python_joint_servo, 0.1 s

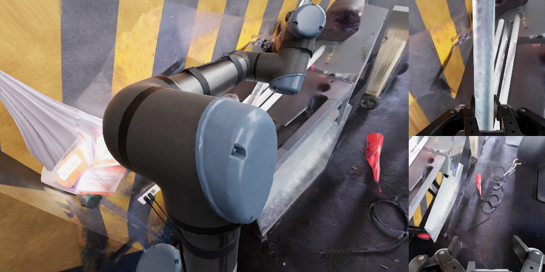R joints -72 -54 -113 -77 81 15, 376 -311 396, 46 -2 -89, 1 -100 3, 88. L joints -89 -113 -91 -28 114 14, 756 234 259, 56 41 -72, 6 -89 -46, 31. Camera 72 8 736, 44 48 -76, 49 -84 -24
right.servo_j([-1.250, -0.938, -1.970, -1.349, 1.407, 0.261])
right.gripper.move(0.088)
left.servo_j([-1.559, -1.970, -1.583, -0.494, 1.992, 0.245])
left.gripper.move(0.031)

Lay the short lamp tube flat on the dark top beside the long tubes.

left.servo_j([-1.559, -1.964, -1.603, -0.539, 1.973, 0.255])
left.gripper.move(0.000)
